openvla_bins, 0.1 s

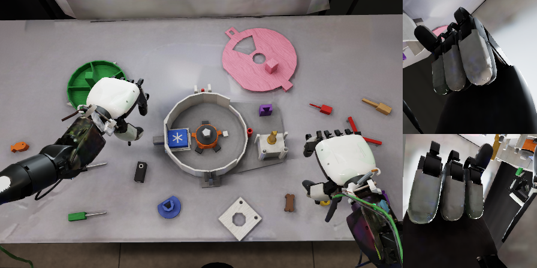R 226 72 767, -58 10 81, -8 98 -18, 48, tips 32 106 74, 36 35 81, 25 72 2, 41 69 -11, 56 66 -23. L -138 -31 837, 70 29 66, 18 -96 23, 28, tips 29 -100 73, 32 -50 80, 11 -76 7, 25 -76 -5, 41 -76 -18. Camera 856, -3 -33 -94

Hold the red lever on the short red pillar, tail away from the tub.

133 129 130 125 138 137 100 128 128 128 128 128 128 128 128 128 128 128 128 128 128 128 117 122 129 124 121 136 110 128 128 128 128 128 128 128 128 128 128 128 128 128 128 128
